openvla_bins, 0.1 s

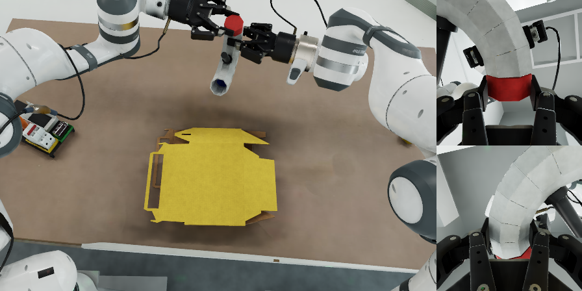R 41 -294 901, -96 -27 12, -29 79 -55, 49. L 37 -311 861, 95 30 5, 29 -93 22, 48. Camera 965, 2 -43 -90

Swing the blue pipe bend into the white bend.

128 126 123 128 128 128 26 128 130 134 128 128 128 23
